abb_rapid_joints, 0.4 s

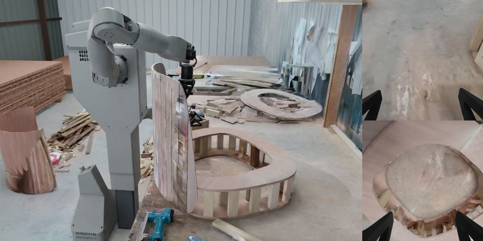R joints 19 -130 -27 126 -20 34 69, 410 -230 454, -3 -3 -100, 11 99 -3, 70. L joints -29 7 7 -124 6 27 3, 456 296 124, 93 1 -38, 0 -100 -5, 89. Camera 560 -1745 881, -11 93 -34, 99 12 0
T_ROB_R: MoveAbsJ [19.3,-130.3,-26.9,126.3,-20.0,34.0,68.7], vmax, fine, tool0;
T_ROB_R: g_MoveTo 69.5;
T_ROB_L: MoveAbsJ [-29.1,7.0,7.3,-123.9,5.6,27.5,3.5], vmax, fine, tool0;
T_ROB_L: g_MoveTo 89.4;

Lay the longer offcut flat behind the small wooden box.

T_ROB_R: MoveAbsJ [13.3,-132.6,-24.4,120.5,-29.5,32.1,76.3], vmax, fine, tool0;
T_ROB_R: g_MoveTo 70.1;
T_ROB_L: MoveAbsJ [-26.7,11.1,9.9,-121.4,7.0,29.1,7.4], vmax, fine, tool0;
